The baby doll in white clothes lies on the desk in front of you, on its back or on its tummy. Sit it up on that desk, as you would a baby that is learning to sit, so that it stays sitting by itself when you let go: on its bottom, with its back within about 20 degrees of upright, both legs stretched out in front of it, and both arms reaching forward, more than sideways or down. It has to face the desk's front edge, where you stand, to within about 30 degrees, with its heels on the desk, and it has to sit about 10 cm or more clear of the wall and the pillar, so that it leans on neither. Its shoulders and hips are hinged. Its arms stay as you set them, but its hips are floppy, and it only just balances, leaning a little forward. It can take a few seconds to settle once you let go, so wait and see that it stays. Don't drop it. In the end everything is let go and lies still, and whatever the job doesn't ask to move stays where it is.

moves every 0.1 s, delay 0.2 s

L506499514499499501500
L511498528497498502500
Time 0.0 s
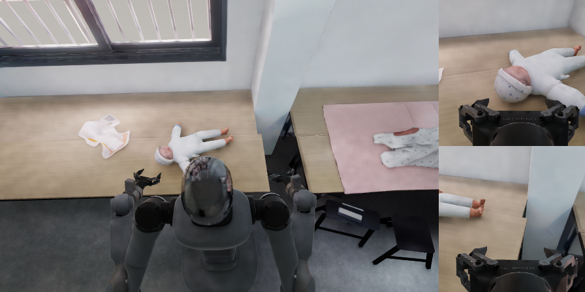C563 R570808372477557579596501527102e567770226 L401809369518559579598498478102e404762221

L517493534498500502500e455510531
L517494534498500502500e426480535
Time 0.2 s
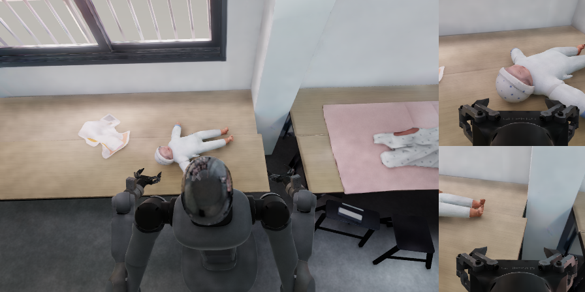C563 R570808372477557579596501527102e567770226 L402809372516561577598499481102e401764224

L516499531496499503500
L516501529496499503500
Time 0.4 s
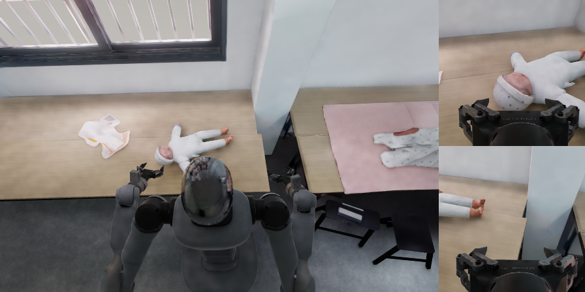C563 R570808372477557579596501527102e567770226 L405808380515562577598500482102e391765231

L516499531497499503500
L514500532496499503500e451484567
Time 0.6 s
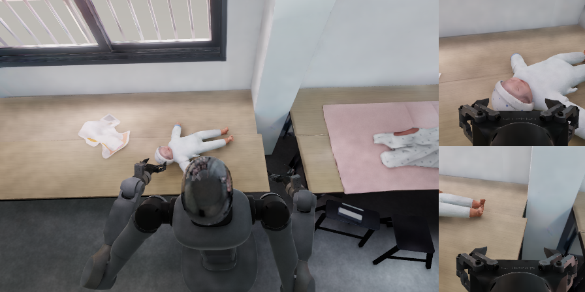C563 R570808372477557579596501527102e567770226 L408807386512564575599501483102e376760241

L513500532496499503500e460486569
L511500534497499503500
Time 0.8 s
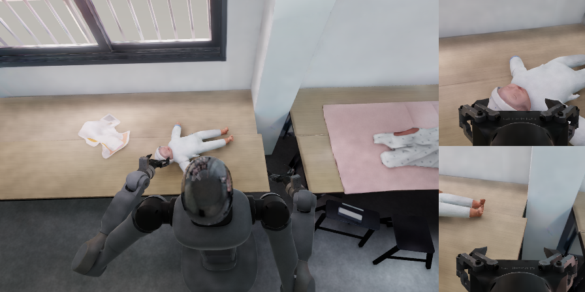C563 R570808372477557579596501527102e567770226 L411807393510567574599502485102e365757253

L512502534496498503500
L510502534496498503500e487495567
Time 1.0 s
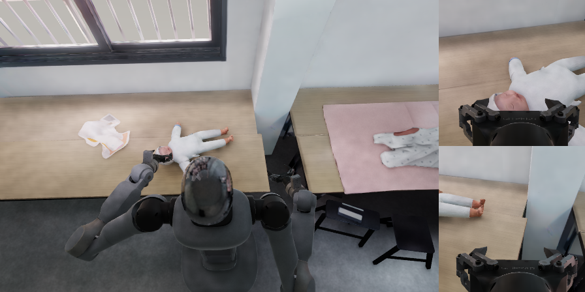C563 R570808372477557579596501527102e567770226 L414807399508569572599503486102e358755268

L510502534496498504495e492493565
L508504535496497504495
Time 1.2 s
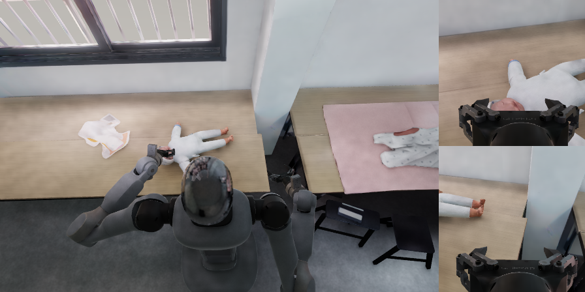C563 R570808372477557579596501527102e567770226 L417808406506571570599504487102e355755281

L509504535496497504500
L509506535495497504500e507495560
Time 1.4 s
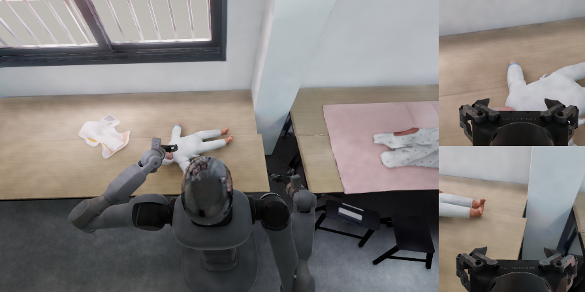C563 R570808372477557579596501527102e567770226 L419808413503573568599507489100e354755294

L507507535494497504500e510491559
L505508535495496504500
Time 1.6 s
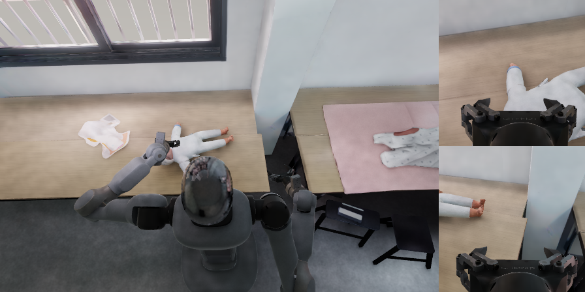C563 R570808372477557579596501527102e567770226 L421809419499576565599509491098e356755306

L504511534494496505500
L504515533493496505500e519489551
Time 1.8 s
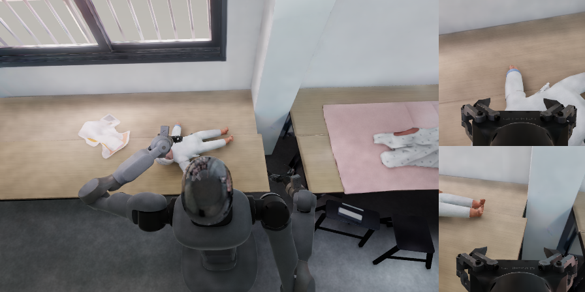C563 R570808372477557579596501527102e567770226 L423811426496578562599511493098e358754318

L499513532494495505500
L497509520496496503500
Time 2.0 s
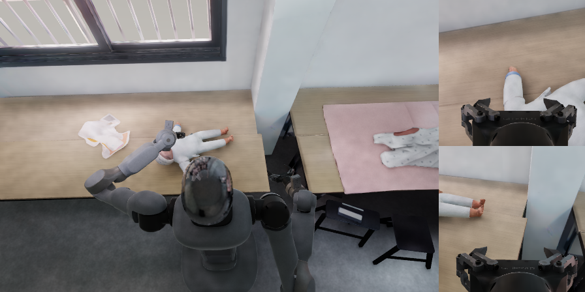C563 R570808372477557579596501527102e567770226 L425813433492581558599514494098e362754328

L497511514496497503494e510490521
L496513512496497504494e510488521
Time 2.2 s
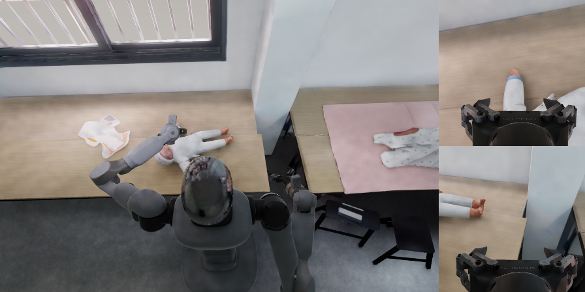C563 R570808372477557579596501527102e567770226 L426816438488583555599516497098e366752336

L497511512497498503500
L496510509497498502500
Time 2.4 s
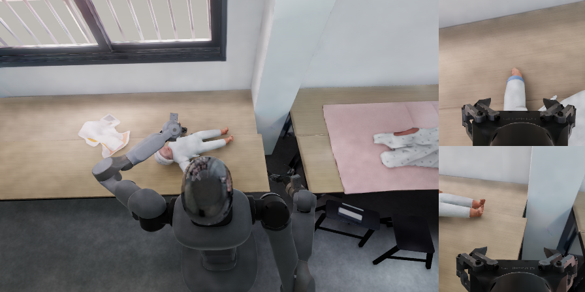C563 R570808372477557579596501527102e567770226 L426818441485584552598518498095e368750340

L497508507497498502500
L498506506498498502500e505484515
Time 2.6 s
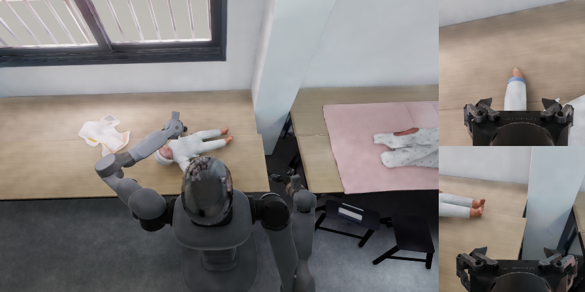C563 R570808372477557579596501527102e567770226 L425820443483585550598520499092e370750343

L498505506498499501500e503479514
L496503506499499502500
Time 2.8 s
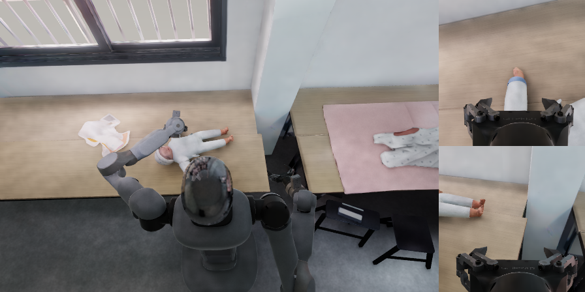C563 R570808372477557579596501527102e567770226 L425821444482586549598521499092e372750345

L497505504498499501500
L500506504498499501500e505487510
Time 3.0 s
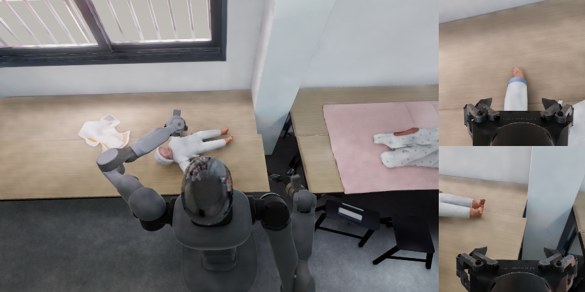C563 R570808372477557579596501527102e567770226 L425822445480586547597522500092e372745348

L498503505e504482511
L499501503
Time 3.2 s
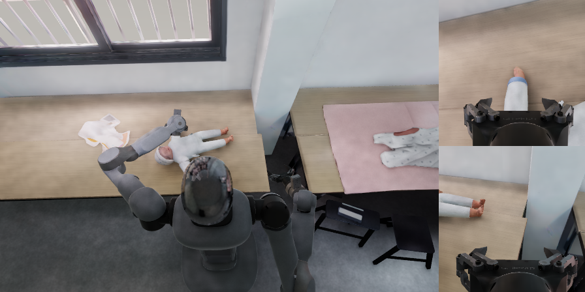C563 R570808372477557579596501527102e567770226 L425824446480587546597523500092e373744350

hold
hold
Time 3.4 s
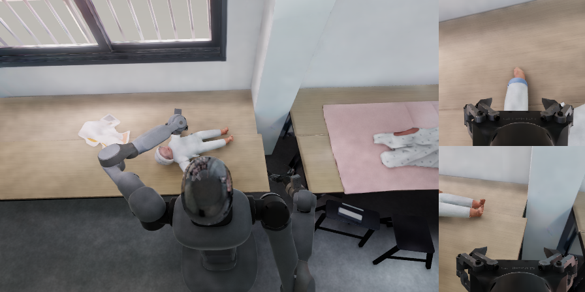C563 R570808372477557579596501527102e567770226 L425824447479587545597524500092e374741351

hold
hold
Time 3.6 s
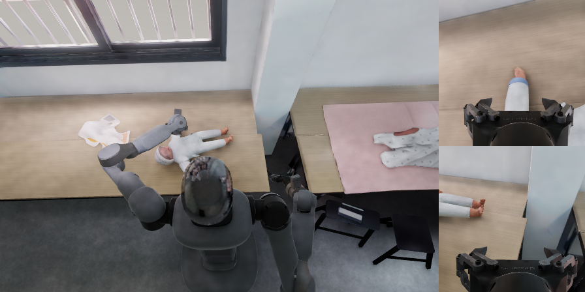C563 R570808372477557579596501527102e567770226 L424824447479587545597524500092e374741352

L498513507
L496526513
L494525508
L492525509499499501493e509495510
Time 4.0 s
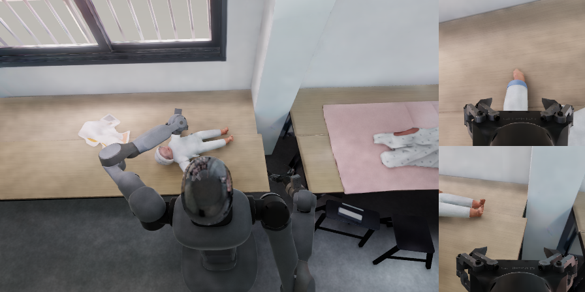C563 R570808372477557579596501527102e567770226 L425827449479586546597523500092e375742352

L493528514500500501493e512494513
L492521511500500501494
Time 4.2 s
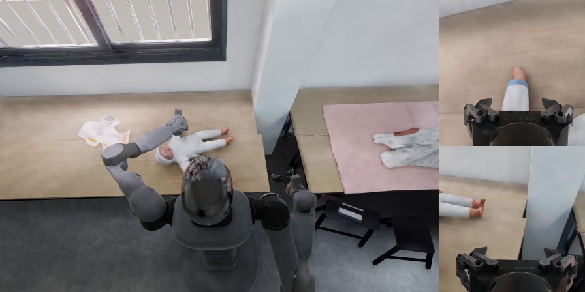C563 R570808372477557579596501527102e567770226 L424832451479587545597523500091e377743354

L490522510499500501491
L492528514500500501492
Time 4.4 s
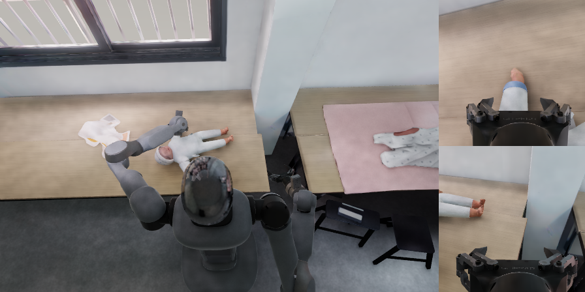C563 R570808372477557579596501527102e567770226 L423838453479587545597523500086e379742356

L493525508499500501495e512500510
L494511502499499501486e505494506
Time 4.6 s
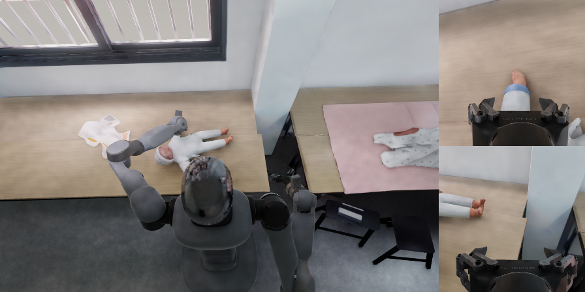C563 R570808372477557579596501527102e567770226 L422842456479586546597524499081e381742357

L495498504501499501486
L499499501500500500486
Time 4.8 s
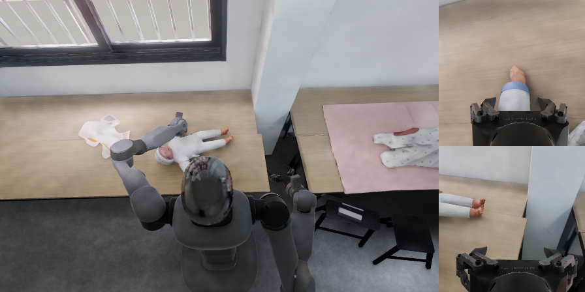C563 R570808372477557579596501527102e567770226 L421847457479587545597524499077e383743359

L500501499500500500486
L499501499500500500486
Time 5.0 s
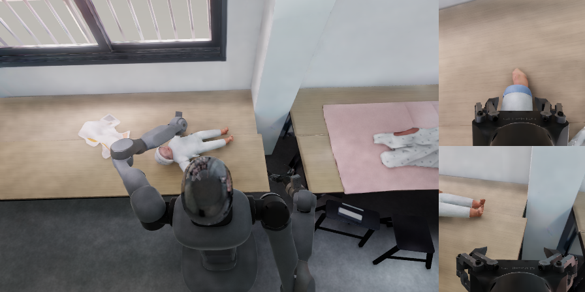C563 R570808372477557579596501527102e567770226 L421846458479587545597524500066e383742359

L499501499500500500486
L499501499500500500486
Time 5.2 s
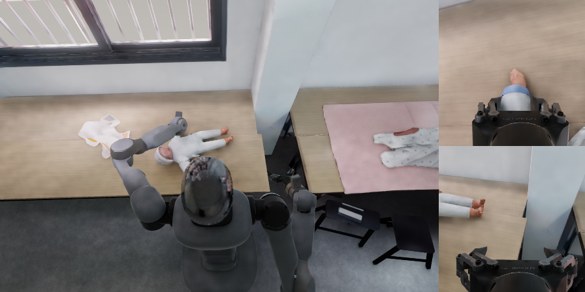C563 R570808372477557579596501527102e567770226 L421846458479587545597524500060e383742359

L499501499500500500486
L499501499500500500486
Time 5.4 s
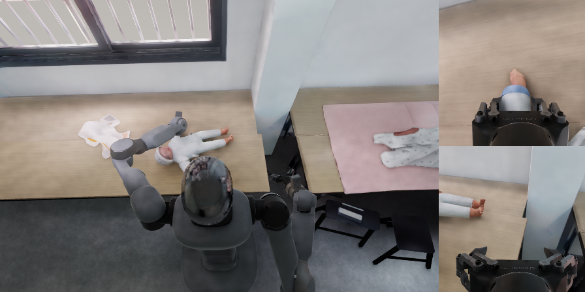C563 R570808372477557579596501527102e567770226 L421846458479587545597524500054e383742359

L499501499499500500486
L500501500500500500493
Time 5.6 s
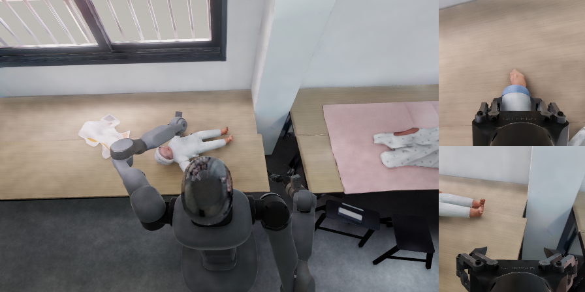C563 R570808372477557579596501527102e567770226 L421846458479587545597524500052e383742359

L500500500500500500493
L507499505500504500493
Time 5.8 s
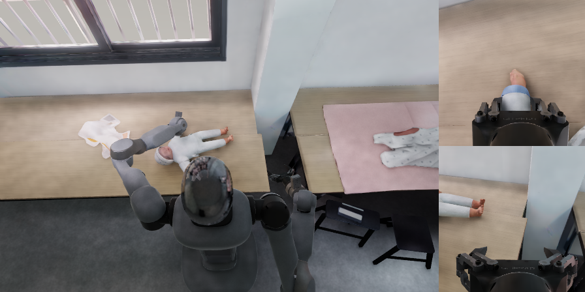C563 R570808372477557579596501527102e567770226 L421846458479587545597524500051e383742359

L514499510500508500490
L524497517500513500490
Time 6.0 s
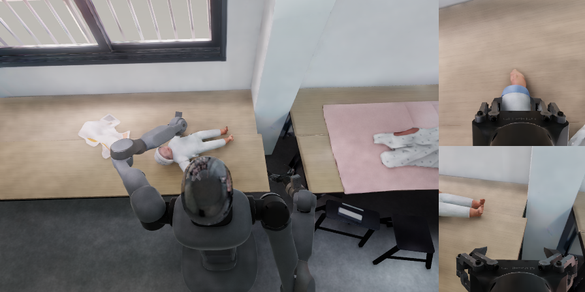C563 R570808372477557579596501527102e567770226 L421847458479587545597524499051e384742359

L531495520500516500490e517483516
L523495515501511500490e515481515
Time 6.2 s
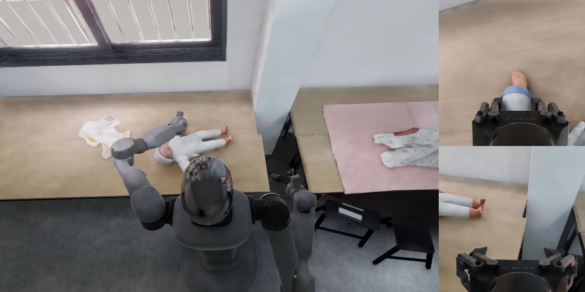C563 R570808372477557579596501527102e567770226 L425847460482587546597524491050e385741361

L523495514501512500490
L528496515500515500490
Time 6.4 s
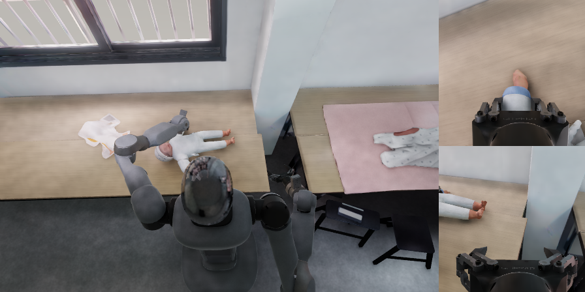C563 R570808372477557579596501527102e567770226 L431846463488587548595524481049e388739363

L524495513501511500490
L526496512501511500490e517485512
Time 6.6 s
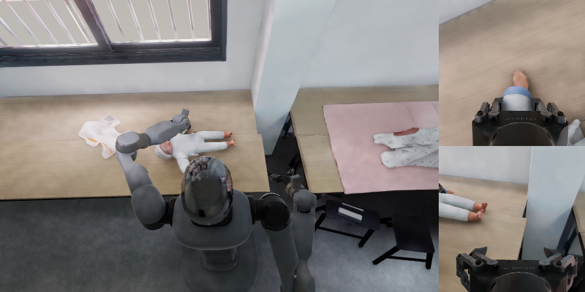C563 R570808372477557579596501527102e567770226 L435846465492587549593524472048e390736365

L531498512500515500490e521483514
L526496511501512500490
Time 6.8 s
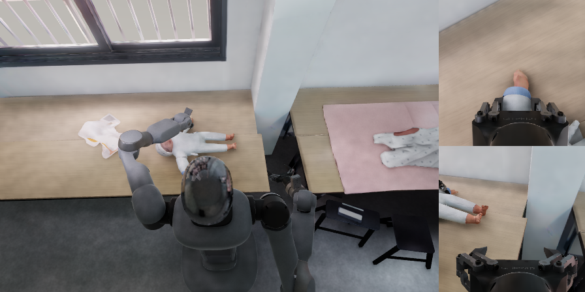C563 R570808372477557579596501527102e567770226 L440846467496587549590524464048e393735367

L524496509501511500490
L530497508501515500490
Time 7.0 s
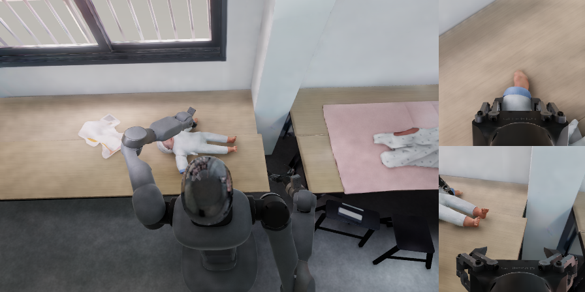C563 R570808372477557579596501527102e567770226 L447846468501587549586524455047e397732370

L527496508501512500490e519487510
L527496505501512499490e519487509
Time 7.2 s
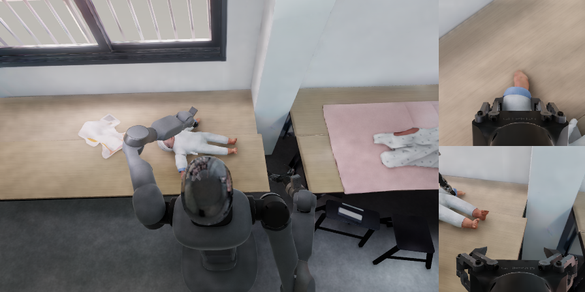C563 R570808372477557579596501527102e567770226 L450846469504587549583524450047e399732371

L532496505501516500490
L525496505501511500490
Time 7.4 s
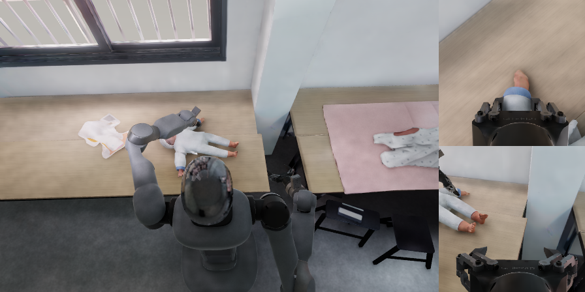C563 R570808372477557579596501527102e567770226 L457846470510587548576524440047e404729373

L527496503501511500490
L533497500500515500490
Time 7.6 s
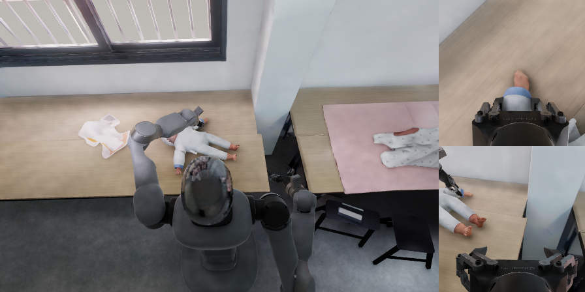C563 R570808372477557579596501527102e567770226 L462846470514587547570524433047e406728374

L528496501500512499490
L527496499501512499490
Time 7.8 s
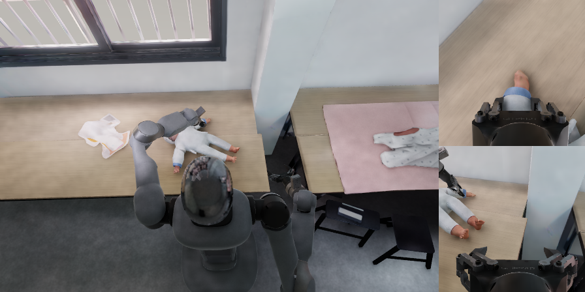C563 R570808372477557579596501527102e567770226 L468846470519587545563525426047e410727375

L530497497501515500490
L527496498501511499490
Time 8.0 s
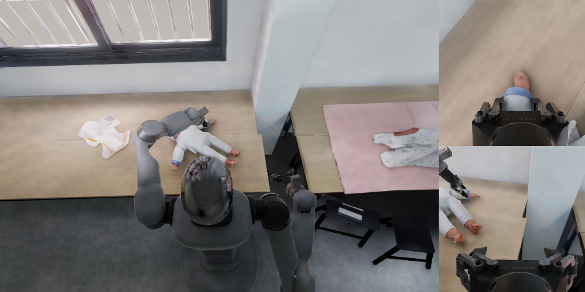C563 R570808372477557579596501527102e567770226 L473846469523587543558524422047e413727376

L528496496501512499490
L530497492500516500490
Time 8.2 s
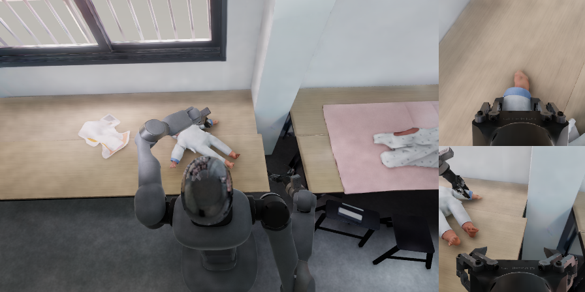C563 R570808372477557579596501527102e567770226 L478846468527587541549524416046e415727377

L526497494500512500490e508506501
L526496493501512499490e505507500
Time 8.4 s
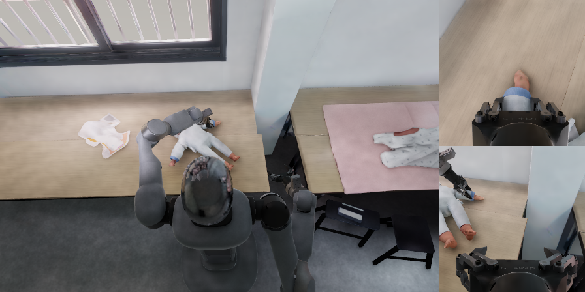C563 R570808372477557579596501527102e567770226 L484846466531587538540524412046e418727377

L529498488500515499490
L525498490500511499490
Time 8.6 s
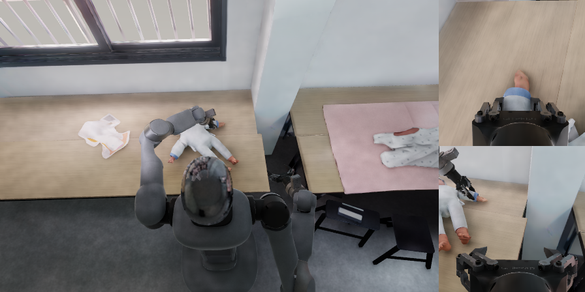C563 R570808372477557579596501527102e567770226 L489846464534587535531525408046e420728377

L526498488500512499490
L527498483500516499490
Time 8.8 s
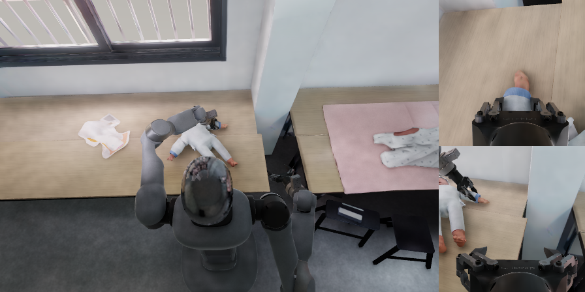C563 R570808372477557579596501527102e567770226 L494846462538587531522524406046e422729378

L524498487500512499490e504507500
L522497487500510500490e502509499
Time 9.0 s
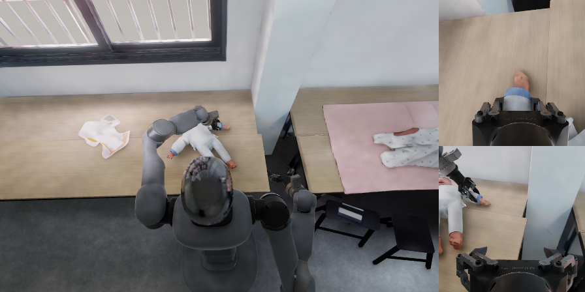C563 R570808372477557579596501527102e567770226 L498846459541587528513524404046e423729378

L520498486500511499490
L523497484500512498490
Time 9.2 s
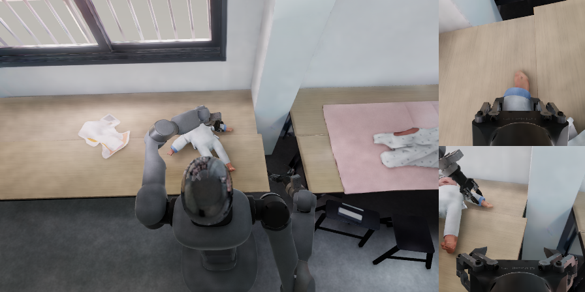C563 R570808372477557579596501527102e567770226 L502846456543587524504525403046e425730378

L516498490500507499490
L511499491500505500490
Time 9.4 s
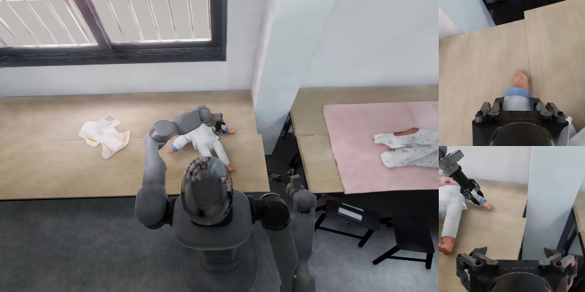C563 R570808372477557579596501527102e567770226 L506845453545587521497525403046e425731378

L511499491500506500490
L512498489500507499490e500507499
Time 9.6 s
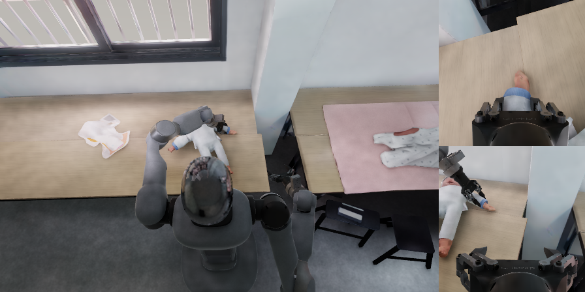C563 R570808372477557579596501527102e567770226 L508845452546587519493525403046e426731378

L511498491500506499490e498509499
L510498493499504499490
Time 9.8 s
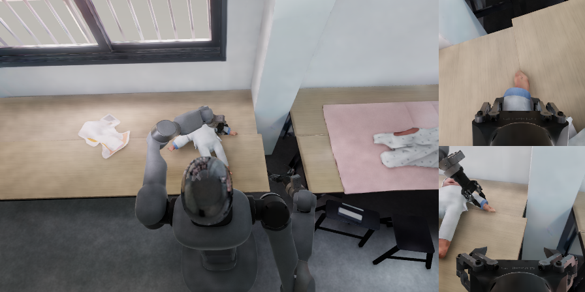C563 R570808372477557579596501527102e567770226 L509846450546587517488525404046e427731378

L510498493499504499490
L510498494500503499490
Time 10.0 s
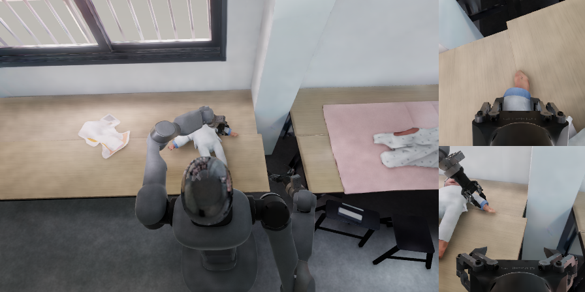C563 R570808372477557579596501527102e567770226 L510846448547587515485525404046e426733378

L508498495500503499490
L508498494500504499490
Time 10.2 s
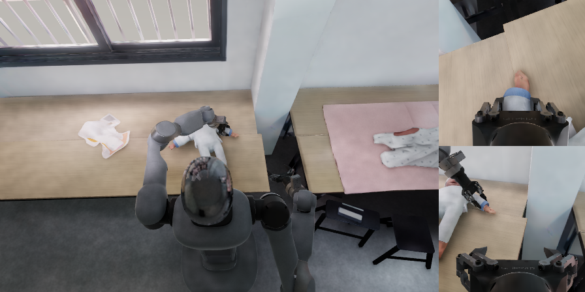C563 R570808372477557579596501527102e567770226 L512846447547587514483524404046e427733378

L507498495500503500490e499507499
L505498497e498507499
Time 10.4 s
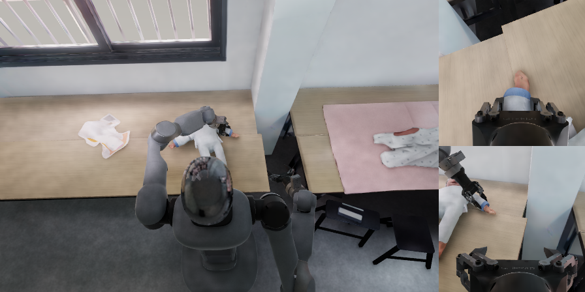C563 R570808372477557579596501527102e567770226 L512845446548587513481524405046e427733378

L505497499
L504498499
